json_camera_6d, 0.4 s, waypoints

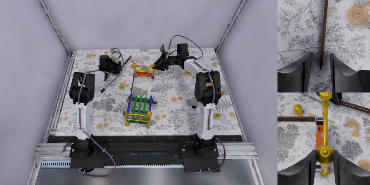R 102 -173 1035, -96 1 27, 13 -86 49, 25. L -142 -180 1180, 48 -41 78, 85 45 -28, 27. Camera 949, -2 -51 -86
{"right": {"position": [0.102, -0.173, 1.035], "rotation": [-0.240, -0.508, -0.827, 0.127, -0.861, 0.492], "gripper": 0.025}, "left": {"position": [-0.142, -0.180, 1.180], "rotation": [0.236, -0.793, -0.561, 0.847, 0.451, -0.281], "gripper": 0.027}}

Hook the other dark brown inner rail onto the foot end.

{"right": {"position": [0.104, -0.173, 1.037], "rotation": [-0.243, -0.510, -0.825, 0.131, -0.860, 0.493], "gripper": 0.000}, "left": {"position": [-0.131, -0.196, 1.170], "rotation": [0.228, -0.747, -0.624, 0.819, 0.494, -0.292], "gripper": 0.029}}
